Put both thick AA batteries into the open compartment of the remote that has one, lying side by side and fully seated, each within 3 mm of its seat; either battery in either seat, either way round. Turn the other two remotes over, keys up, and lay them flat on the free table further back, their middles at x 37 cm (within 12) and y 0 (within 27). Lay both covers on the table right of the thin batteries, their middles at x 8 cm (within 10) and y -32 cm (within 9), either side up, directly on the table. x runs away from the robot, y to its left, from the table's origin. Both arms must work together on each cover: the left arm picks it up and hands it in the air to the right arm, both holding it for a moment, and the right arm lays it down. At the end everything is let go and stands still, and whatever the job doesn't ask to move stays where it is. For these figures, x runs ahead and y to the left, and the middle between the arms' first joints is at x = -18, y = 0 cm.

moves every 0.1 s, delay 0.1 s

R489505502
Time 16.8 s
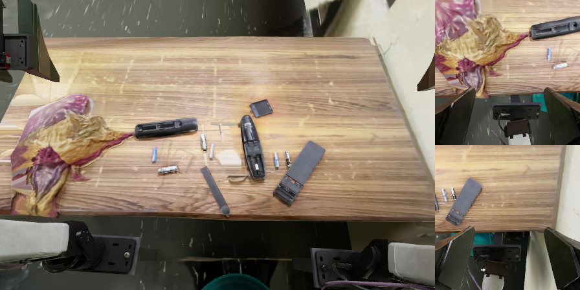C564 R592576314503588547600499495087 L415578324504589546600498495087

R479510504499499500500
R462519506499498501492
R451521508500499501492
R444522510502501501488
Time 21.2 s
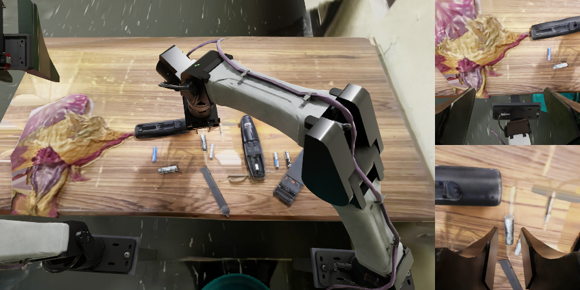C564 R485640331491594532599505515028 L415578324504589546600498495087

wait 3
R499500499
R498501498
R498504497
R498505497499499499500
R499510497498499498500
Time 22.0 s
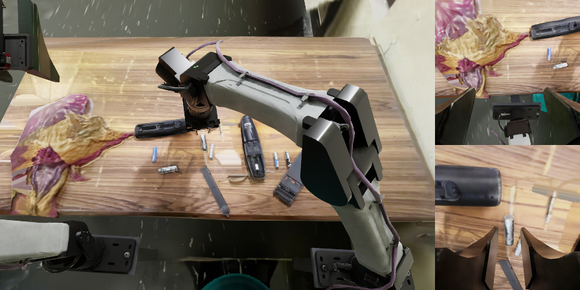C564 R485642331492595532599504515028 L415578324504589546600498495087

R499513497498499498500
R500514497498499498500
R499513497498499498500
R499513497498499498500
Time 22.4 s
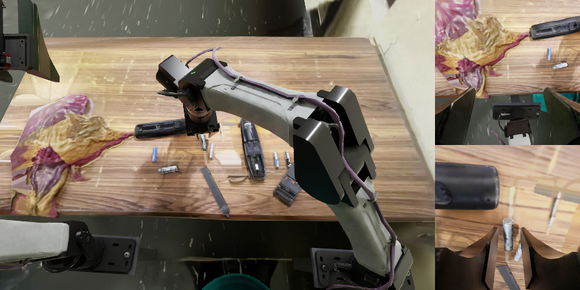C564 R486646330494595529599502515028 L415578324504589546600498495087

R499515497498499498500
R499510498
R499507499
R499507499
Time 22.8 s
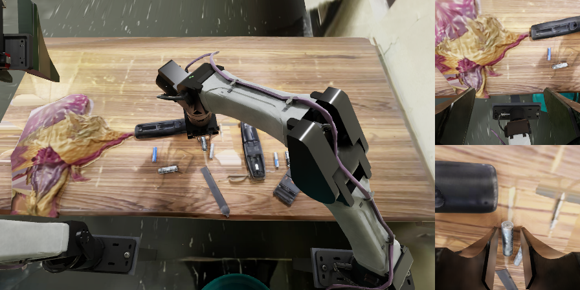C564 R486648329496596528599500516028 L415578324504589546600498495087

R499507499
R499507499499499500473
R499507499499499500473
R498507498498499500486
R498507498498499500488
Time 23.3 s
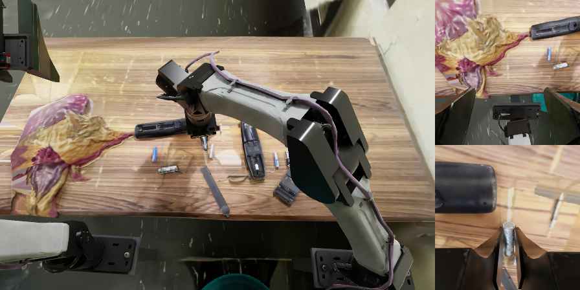C564 R486648329496596529599499516013 L415578324504589546600498495087

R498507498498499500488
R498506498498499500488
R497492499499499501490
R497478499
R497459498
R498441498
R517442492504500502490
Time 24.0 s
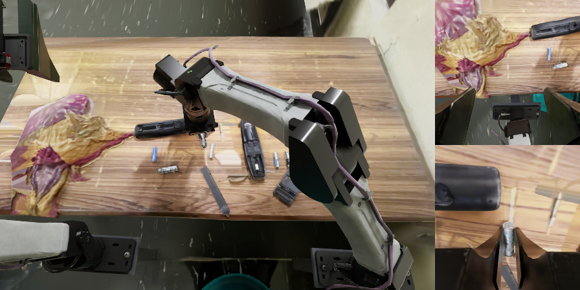C564 R484640331494595531599501516012 L415578324504589546600498495087

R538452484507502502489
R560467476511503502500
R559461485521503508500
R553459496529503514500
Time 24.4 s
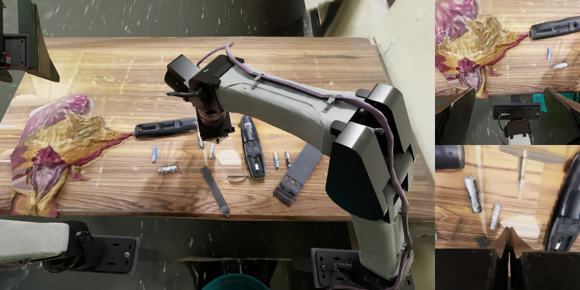C564 R502637318501595530599494515000 L415578324504589546600498495087

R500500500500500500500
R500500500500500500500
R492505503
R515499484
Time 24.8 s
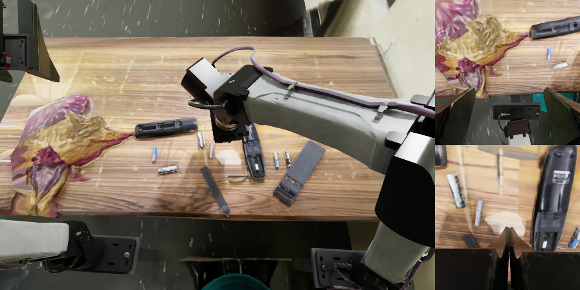C564 R507641317503594534599492513000 L415578324504589546600498495087

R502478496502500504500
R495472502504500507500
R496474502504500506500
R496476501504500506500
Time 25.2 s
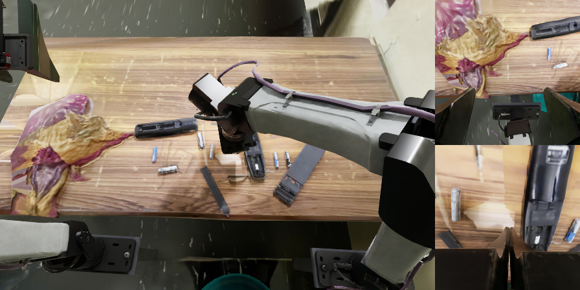C564 R509641316504594533599491513000 L415578324504589546600498495087

R496476502503500506500
R496477501503499505500
R496477501503499505500
R496477501503499505500
R488473507504499507514
R480469512505498508508
R465463522507497511513
R455462527508496512500
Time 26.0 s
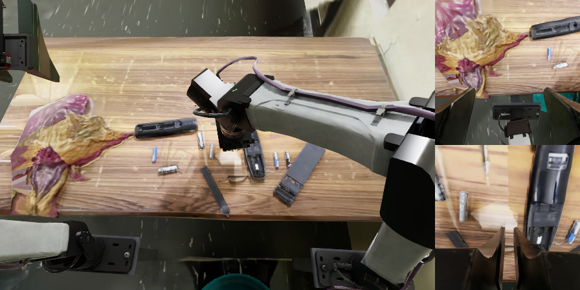C564 R504636319499593538599496513010 L415578324504589546600498495087

R449467529506495510514
R448477527504494508510
R456492521501494505511
R465501515500494504506
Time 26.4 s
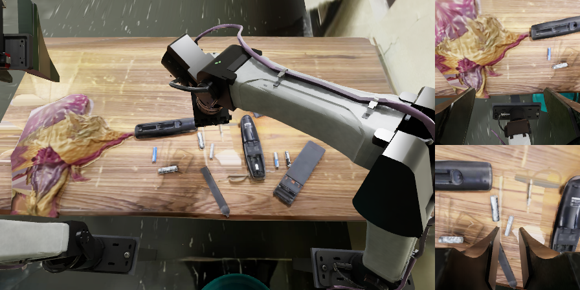C564 R487625331487587547599507515025 L415578324504589546600498495087

R479515507499494502500
R487524502498495501500
R491526500498496502500
R491527500499496502500
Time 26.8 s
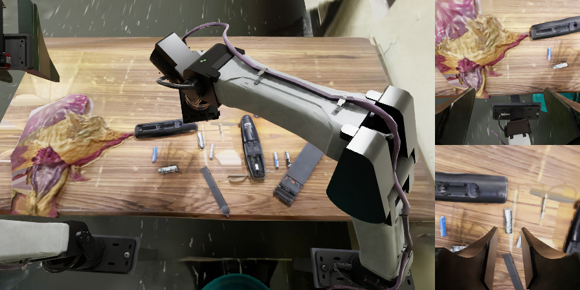C564 R484629333486587547598507517029 L415578324504589546600498495087

R491521501499496502500
R490513502500496502500
R490507502500496503500
R491506501499496503500
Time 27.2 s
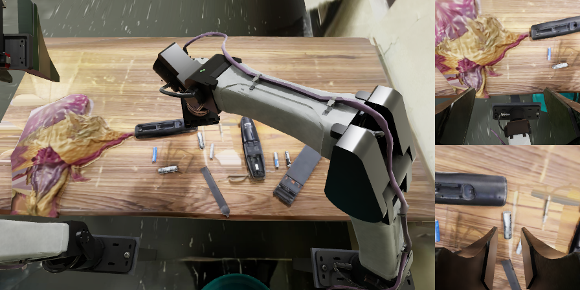C564 R484633333486587547598507517029 L415578324504589546600498495087

R493506500499496502500
R493507499499496501500
R494507499499497501500
R494507499499497501500
R494507499499497501500
R494507499499497501500
R494507499499497501500
R494507499499497501500
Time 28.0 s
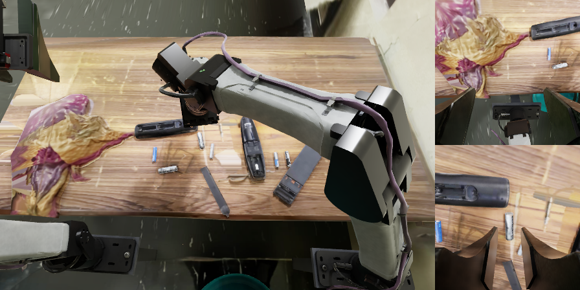C564 R483633333485587547598508518029 L415578324504589546600498495087

R496506499498497501500
R498503499
hold
hold
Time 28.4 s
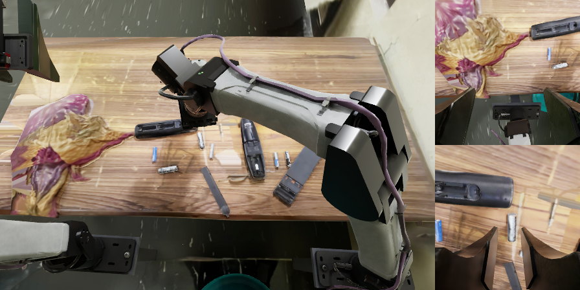C564 R482635332483588545598508520029 L415578324504589546600498495087

hold
hold
R501507501498500499500
R501514500496501497500
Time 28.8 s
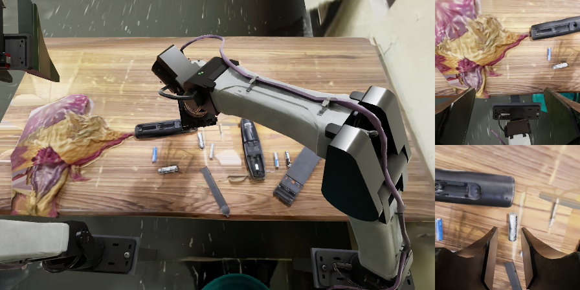C564 R482635332483588545597508521029 L415578324504589546600498495087

R503518501495501495500
R504517502495502495500
R504505502496502497500
R503496501
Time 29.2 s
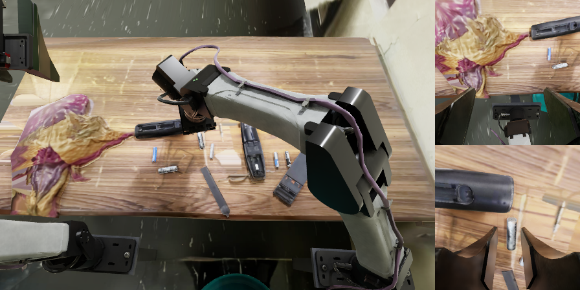C564 R482643332487591540598505520029 L415578324504589546600498495087

R502491500
R503492500
R504493500
R504493500
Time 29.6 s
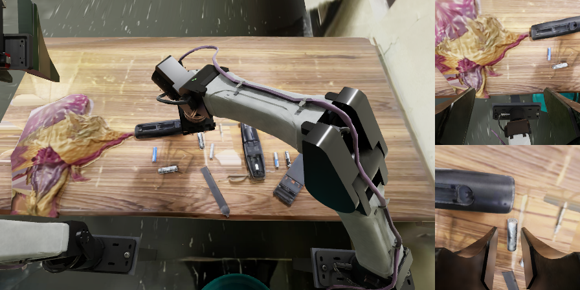C564 R482643332487591540598505521029 L415578324504589546600498495087

R504493500
R504493500
R503493501
R502495501
R502497501
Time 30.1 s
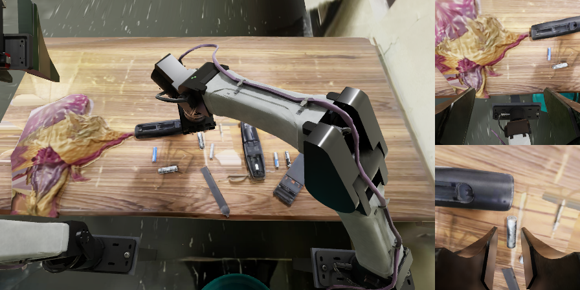C564 R482641332487591540598505521029 L415578324504589546600498495087

R503499501
R502499501
R501499502
R501498502
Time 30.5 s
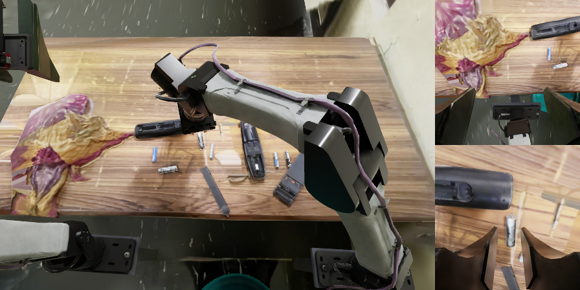C564 R482641332488591539598504520029 L415578324504589546600498495087

R501498502
R501498502
R501499502
R501499502
R501499502
R501499502
R501499502
R501499502
R501499502
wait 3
R498502498500499500500
R496506496499498500500
R497511495498498499500
R497516495498498498500
R498516495498498497500
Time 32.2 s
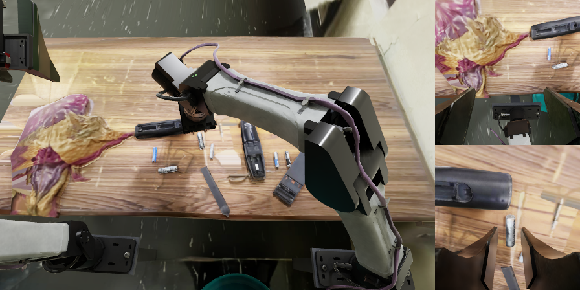C564 R482642331488592538598504520029 L415578324504589546600498495087

R498518495498498497500
R498516495498498497500
R498515495498498497500
R498512495
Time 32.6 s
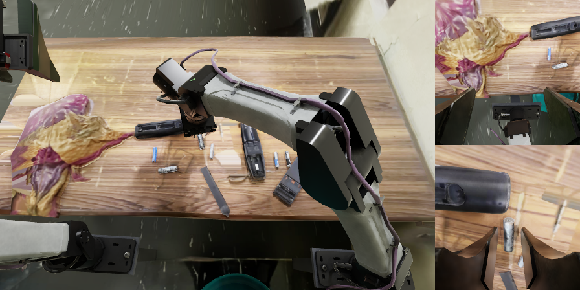C564 R483646331490593536598502520029 L415578324504589546600498495087

R498511495
R498510496
R498512495499498498500
R498514495498498497500
R498514495498498498500
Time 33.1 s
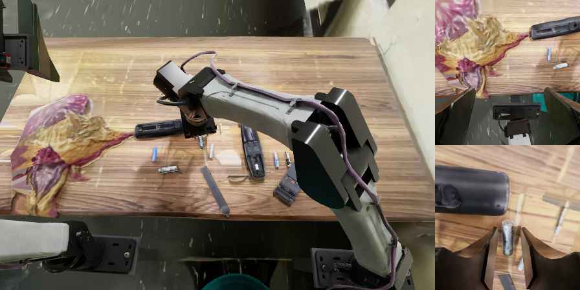C564 R483648331491593536598502520029 L415578324504589546600498495087

R498511496
R499510496499498498472
R498510495499498498472
R498510495499498498485
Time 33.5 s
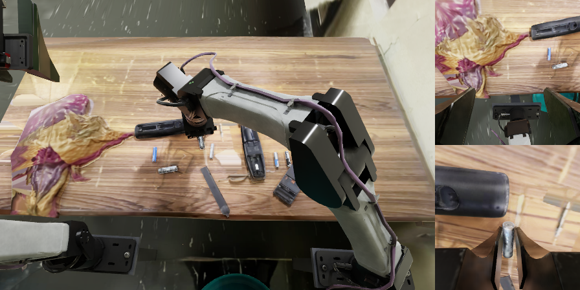C564 R483648331492593535598501520013 L415578324504589546600498495087

R498510496499499498488
R499510496499499498488
R499510496499499498488
R499510496
R499510496
R499510496
R499510496
R499510496
R499510496
R499510496
R499510496
R501497495
R503485494
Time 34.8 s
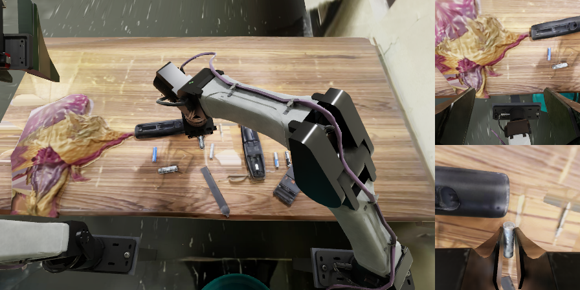C564 R483648331492593535598501520013 L415578324504589546600498495087

R505468493500499499490
R506450492
R515439492503501502490
R524430492505502504490
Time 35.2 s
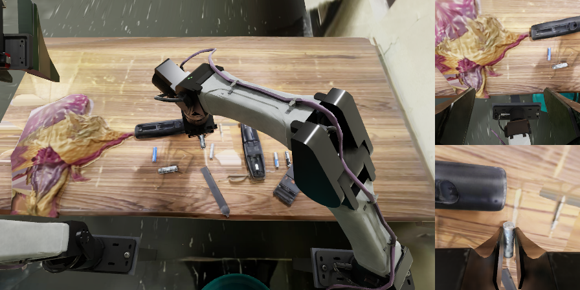C564 R484644330494594533598499520013 L415578324504589546600498495087

R537435489510503505490
R546443486514503506490
R553461488517505506490
R550472498521505508490
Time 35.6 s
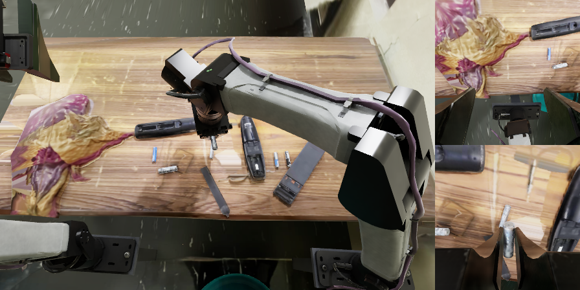C564 R497632320494593536598500519013 L415578324504589546600498495087

R547477504524506509490
R544477507525505510490
R538479508525504510490
R533482508525504509490
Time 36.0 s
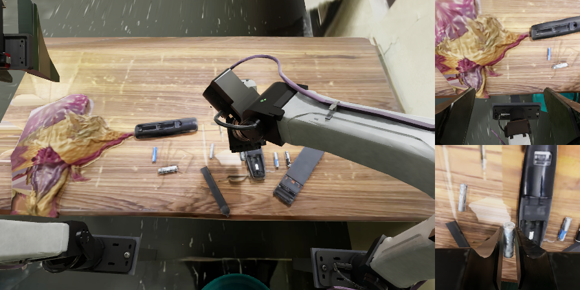C564 R514634315492588547599501514013 L415578324504589546600498495087

R519492507521503508490
R508501506518501506490
R500502508515501505490
R497500508513501505490
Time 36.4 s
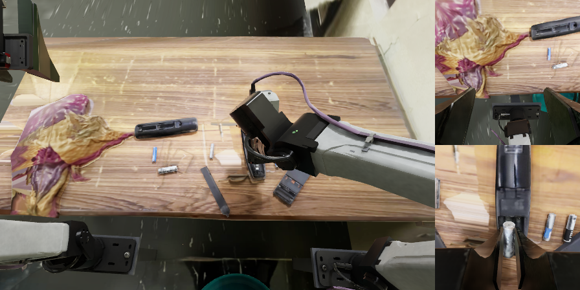C564 R521639312492583555599502512013 L415578324504589546600498495087

R495491510512501505490
R495487510511500505490
R496486509509501504490
R499487507508501503490
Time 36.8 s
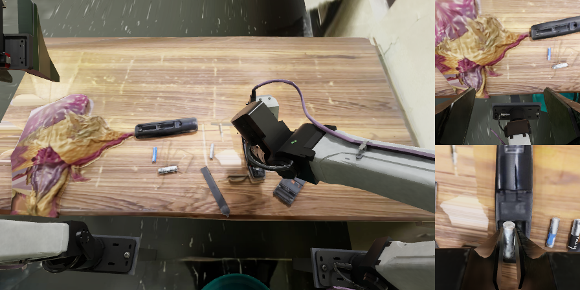C564 R520640313490581558599504512013 L415578324504589546600498495087

R500487506508501503490
R500487506508501503490
R500487506507501502490
R500487506507501502490
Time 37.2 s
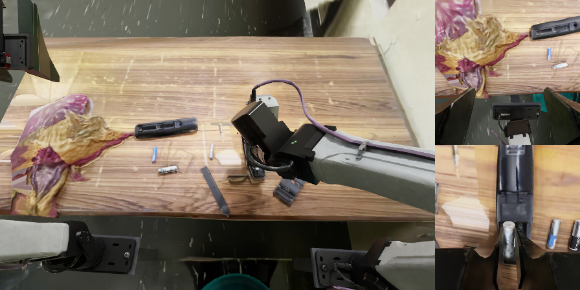C564 R520640313490581558599504512013 L415578324504589546600498495087

R500487506507501502490
R500487506507501502490
R500487506507501502490
R500487506507501502490
R500488505507500502490
R500489504506500502490
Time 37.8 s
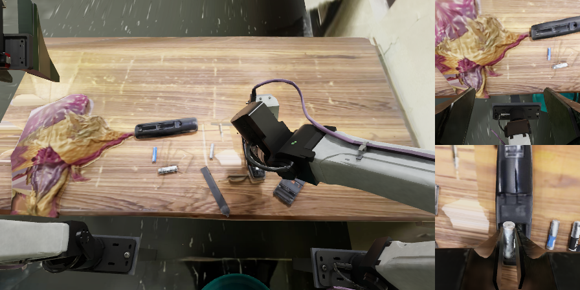C564 R520640314490580560599504512013 L415578324504589546600498495087

R499491503504500502490
R499494502
R500495501
R500495501
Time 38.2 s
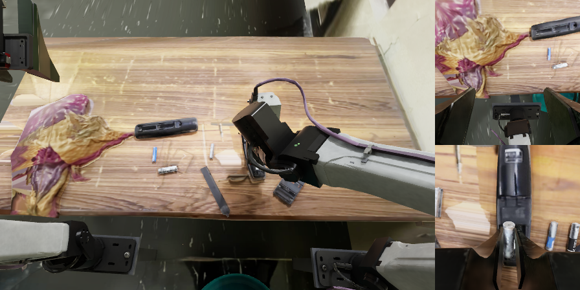C564 R520638315489578562599505511013 L415578324504589546600498495087

R500495501
R500495501
R500495501
R500496501
R500497500
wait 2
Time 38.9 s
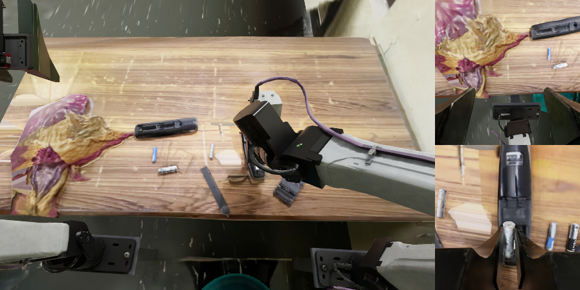C564 R519637315488577563599505512013 L415578324504589546600498495087

hold
R501503497499501501490
R501505494498502502490
R500507491498501501490
R498508490498500501490
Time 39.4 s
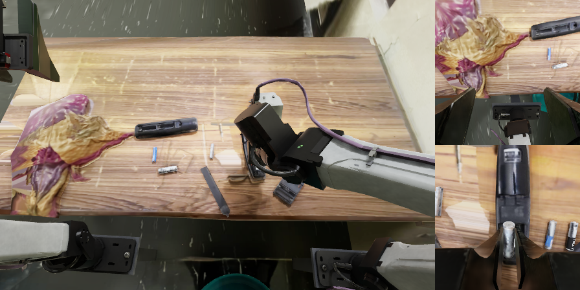C564 R520639314489577562599505512013 L415578324504589546600498495087

R497505492
R498505495498501501490
R498505496
R498506496498501501490
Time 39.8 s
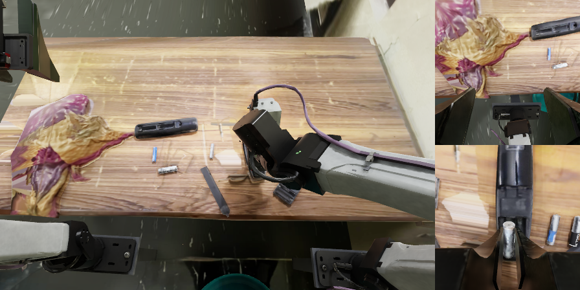C564 R520640312489578561599504513013 L415578324504589546600498495087

R498508495497500500490
R499510495497500499490
R499511495497500499490
R499511495497500499490
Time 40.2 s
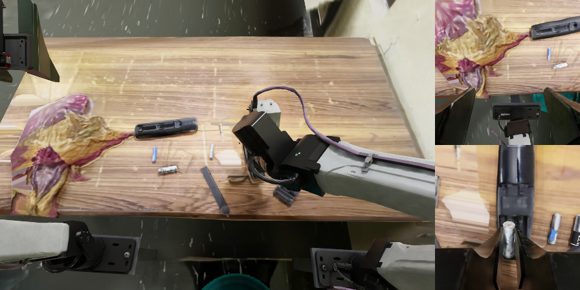C564 R520641311488578561599504514013 L415578324504589546600498495087

R499510496497501499490
R500509497497501499490
R500509498497501499490
R500509498497501499490
R500509498497501499490
R500509498497501499490
R500509498497501499490
R500509498497501499490
R500508498497501499490
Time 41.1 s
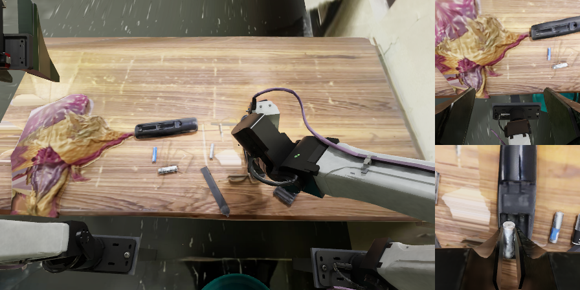C564 R520641310489579560599504514013 L415578324504589546600498495087

R500506498
R499503499
hold
hold
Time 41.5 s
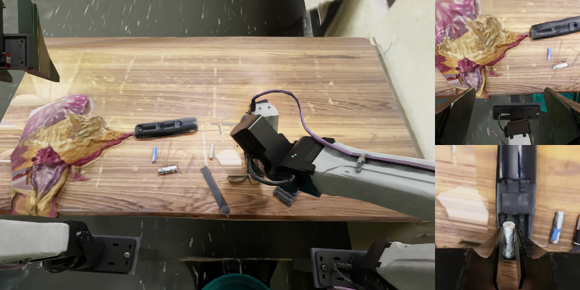C564 R520643310490580560599503513013 L415578324504589546600498495087

R499500500500500500514
R499498501500500500507
R499498501500500500506
R499498501
R499486501
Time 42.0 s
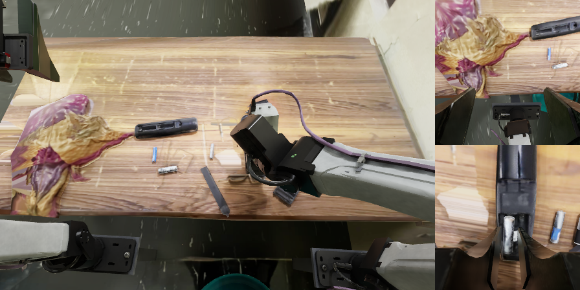C564 R520643310490580560599503513021 L415578324504589546600498495087

R500474501
R493460500500495500500
R488450499500491500500
R475458495500480498500
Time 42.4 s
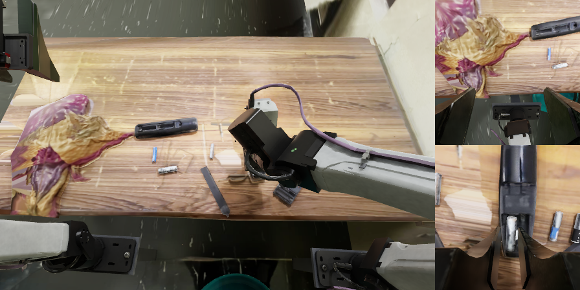C564 R518636311489579560599503514021 L415578324504589546600498495087

R465473490498471496500
R459489487497464493500
R456499487496461491500
R454503488496459491500
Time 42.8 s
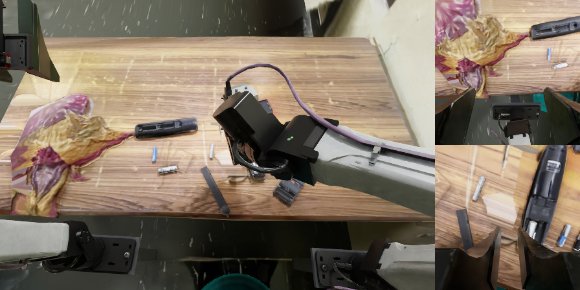C564 R505629311475579556591500540021 L415578324504589546600498495087

R452501488496458492500
R451497488497457493505
R450496488497457493505
R452498486497457493500
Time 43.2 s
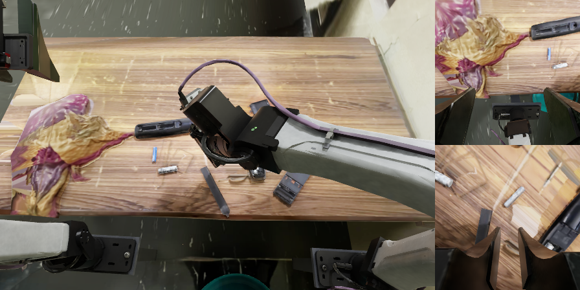C564 R490629310462582543570495571025 L415578324504589546600498495087

R453500485497457493500
R455501484496456492500
R456501483496456492500
R457502482496456492500
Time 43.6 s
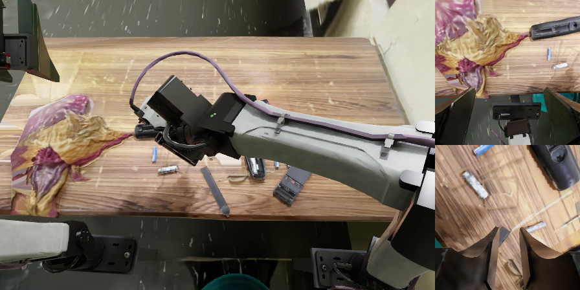C564 R473628309454584527539492592025 L415578324504589546600498495087

R460503480495456492500
R465508479495459491500
R471513479494462491500
R486525479494471492505
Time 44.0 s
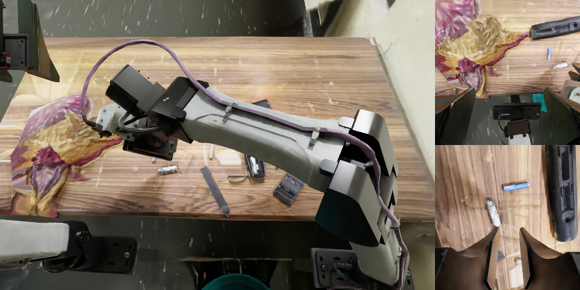C564 R457629308451587510503490599025 L415578324504589546600498495087

R498535481494480493505
R506536483494487494500
R505534487494491496500
R501526489495493498500
